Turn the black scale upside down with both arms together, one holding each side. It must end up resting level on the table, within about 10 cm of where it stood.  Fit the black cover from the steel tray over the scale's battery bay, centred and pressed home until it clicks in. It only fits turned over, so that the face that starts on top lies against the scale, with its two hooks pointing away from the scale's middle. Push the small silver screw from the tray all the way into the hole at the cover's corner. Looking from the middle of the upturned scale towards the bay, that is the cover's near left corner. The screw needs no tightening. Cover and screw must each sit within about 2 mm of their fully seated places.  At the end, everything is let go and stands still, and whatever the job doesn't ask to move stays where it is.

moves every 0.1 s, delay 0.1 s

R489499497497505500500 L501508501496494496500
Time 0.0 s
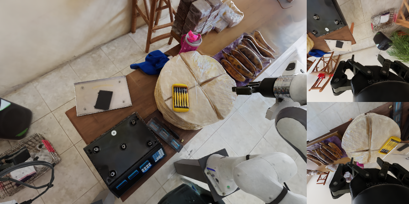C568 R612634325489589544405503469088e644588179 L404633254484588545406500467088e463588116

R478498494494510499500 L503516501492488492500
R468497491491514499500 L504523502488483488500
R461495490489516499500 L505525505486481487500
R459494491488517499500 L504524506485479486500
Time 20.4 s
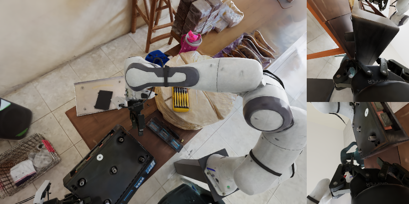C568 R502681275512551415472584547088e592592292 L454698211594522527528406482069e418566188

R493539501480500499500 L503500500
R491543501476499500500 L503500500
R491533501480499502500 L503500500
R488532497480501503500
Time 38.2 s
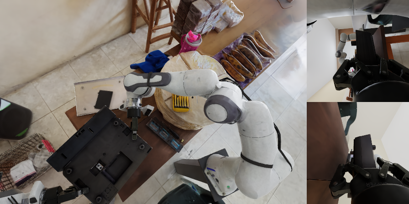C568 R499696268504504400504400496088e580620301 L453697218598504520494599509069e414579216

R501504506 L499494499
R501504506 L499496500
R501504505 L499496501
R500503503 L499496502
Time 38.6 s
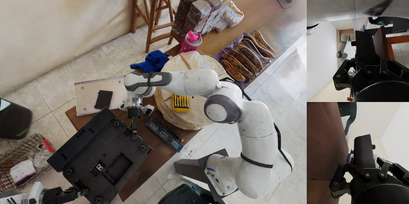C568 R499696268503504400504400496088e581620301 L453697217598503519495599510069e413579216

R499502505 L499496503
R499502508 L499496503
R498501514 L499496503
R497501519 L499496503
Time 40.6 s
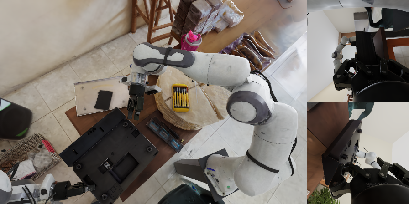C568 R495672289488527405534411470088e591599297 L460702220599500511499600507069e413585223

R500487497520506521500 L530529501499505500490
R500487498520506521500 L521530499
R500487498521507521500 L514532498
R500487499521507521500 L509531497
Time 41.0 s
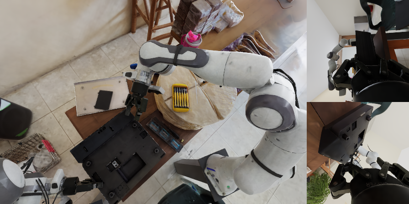C568 R493667290475538411549426454088e597588290 L467705222600500506499600507069e416588228

R500487499522507521500 L508529497
R501487499522507521500 L509526497
R501487500523507521500 L510524497
R502488500523507520500 L511523497500499499490
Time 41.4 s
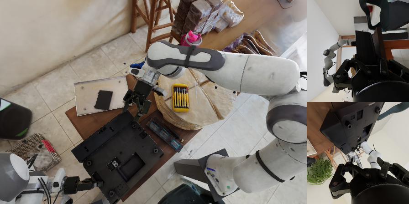C568 R490662291459545421559446439088e603578281 L466709222600501506499600506069e415592231

R502488501523507520500 L511523496
R502488501523506520500 L511522496499499499490
R501488502523506520500 L511520496498499499490
R501487502523507520500 L511518496497499499490
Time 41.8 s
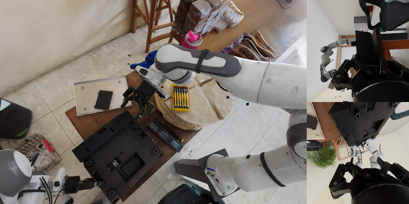C568 R488657293443547432563471427088e607570269 L466711222600500506499600505069e414594232

R501487503523507519500 L511516496495499499490
R502487503524507519500 L511515496495499499519
R502487503524507519500 L511514496494499499519
R504492501519505512500 L511514496494499499519
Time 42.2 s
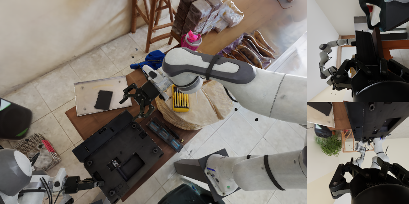C568 R485652294429543445560498420088e609566259 L466711222600500506500600505072e414594233

R504493501518505511500 L510515495494500500513
R503492502517505511500 L508520494494500502500
R501492502516505512500 L508520493494501503500
R503495501513503507500 L508521493494501503500
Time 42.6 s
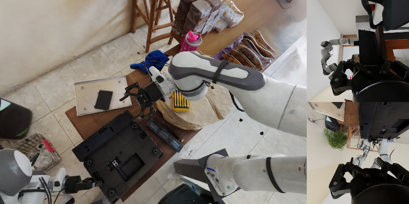C568 R485649295420539455555517418088e610564252 L467709223600497507503600505088e414594233

R503495500513503506500 L508521493494501503500
R501493501514503508500 L508521493494501503500
R500492501515504510500 L508521493494501503500
R501493500514504508500 L508521493494501503500
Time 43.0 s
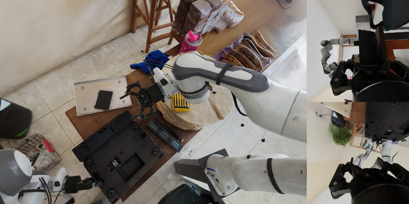C568 R484647296415535460550528418088e611563249 L467709222600497507503600505088e414594233

R502496498511503504500 L506519494494500503500
R503498497509502501500 L504515495495500502500
R503499497508501500500 L500512497496499503500
R502499497507501500500 L498511499497500503500
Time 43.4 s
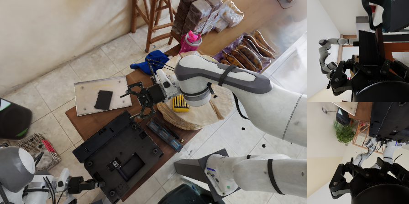C568 R484646297412532464546535419088e611563246 L469712221600497506503600502088e414597234

R502500497506501500500 L497507500499500503500
R502500497506501499500 L497504501
R502500496505501499500 L497502501
R502499496504500499500 L498501501
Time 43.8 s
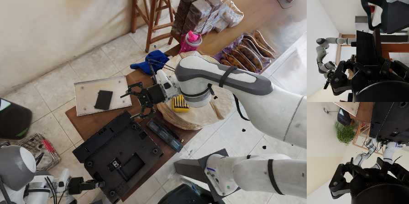C568 R484646297412533465546538420088e612563245 L469714221600499507501600500088e414597235

R501499497 L498500501
L498500501
L498499501
R499501501
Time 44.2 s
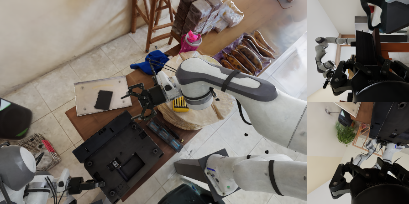C568 R485645296412535467546540421088e612562242 L469714221600500507500600500088e414597235

R498501501 Le505500502
R498501502 Le504500502
R498501502 L501498501
R498501502 L501497501
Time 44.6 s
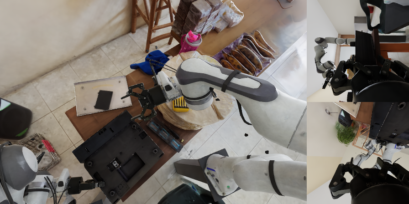C568 R485645296412535467546540421088e612562242 L468715221600501506499600500088e415597235

R498501502 L501497501
R498501502 L500498501
R498501502
R498500502
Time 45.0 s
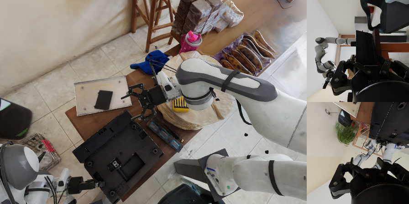C568 R485646296412535467546540421088e612562242 L469714221600500506500600500088e415597236

R498499502
R498498502
R498497501
R499498501
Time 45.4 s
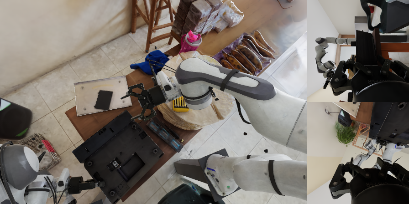C568 R485646296412534466546540421088e612562243 L469714221600500506500600500088e415597236

hold
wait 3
L496500498
L492499497
L486499495
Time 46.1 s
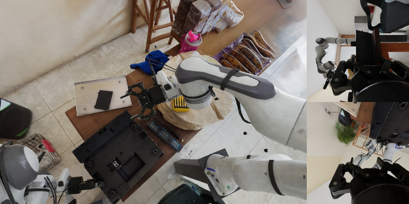C568 R484645296412534467546540421088e612562243 L468714221600500507500600500088e415597236

L481499493
L475498489
L470498485
L462493491499503501500
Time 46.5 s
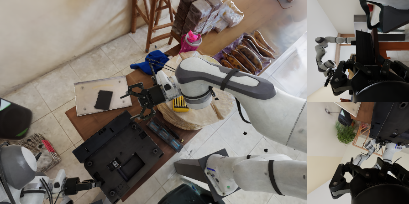C568 R484645296412534466546540421088e612562243 L464714221600502508498600500088e414597235

L457489498498505503500
L456485503498506505500
L457476513496509511500
L459468520495511517500
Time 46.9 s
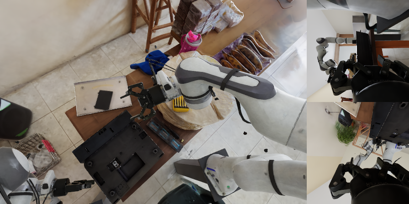C568 R484645296412534466546540421088e612562243 L452713221600505507495600501088e413594231

L462458528494512522500e536427435
L466453534495513526500e541425422
L472450541496513528500
L475449546496511529500
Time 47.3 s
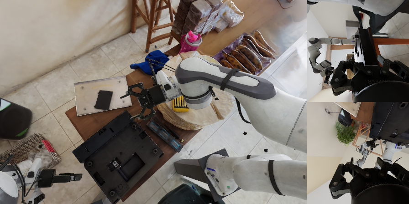C568 R484645296412534466546540421088e612562243 L441703230597523498477597498088e420579219

L479452550497510529500
L481456554497509529500
L485466550498507526500
L488474546498506524500
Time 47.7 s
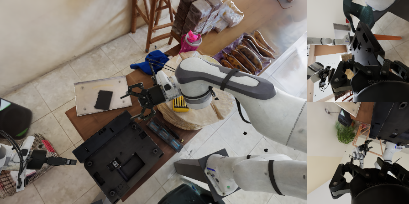C568 R484645296412534466546540421088e612562243 L436688247588547490453588501088e429566198

L490481542497506521500
L491490529497504516500
L492492531497504516500
L492493535498503517500
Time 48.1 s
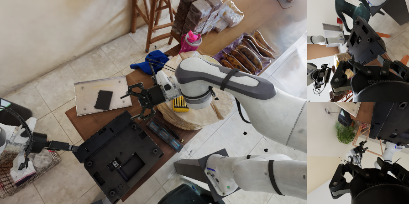C568 R484645296412534466546540421088e612562243 L435681259579560487440580503088e433564192

L492490542498504519500
L493491534498503516500
L495492536498503517500
L496495539499502517500
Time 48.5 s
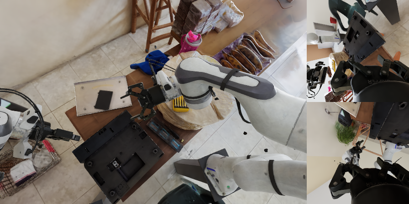C568 R484645296412534466546540421088e612562243 L436678270571569485431572505088e435564193

L496496545499502519500
L496498536499502516500
L497501539499502516500
L497506543499502517500
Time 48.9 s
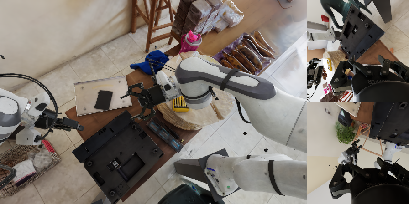C568 R484645296412534466546540421088e612562243 L437675280562577486423563507088e436564194

L498509550499502519500
L498510541498502516500
L500513544499502516500
L499516546500501517500
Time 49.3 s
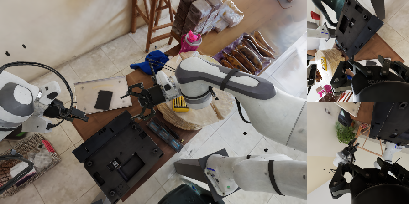C568 R484645296412534466546540421088e612562243 L439675291552584487416554509088e438565198

L500517552500501518500
L500514542500501515500
L502517544500501516500
L502521546501500517500
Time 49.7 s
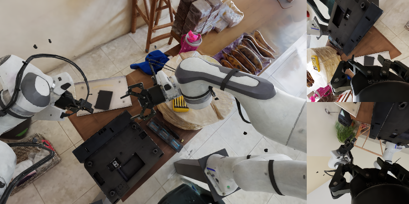C568 R484645296412534466546540421088e612562243 L442678301542590488411543511088e441567204

L503524550502500518500
L502520541501500515500
L504524541502500515500
L503527543503500516500
